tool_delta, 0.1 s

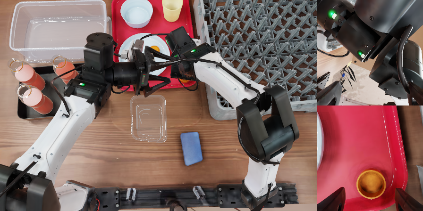R 93 824 383, 3 94 33, 99 1 -13, 50. L 25 621 289, 96 23 17, 16 -93 34, 69. Camera 890, 0 95 30, 100 0 0

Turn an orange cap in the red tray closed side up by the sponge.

R496502503498500499501 L500500500500500500499
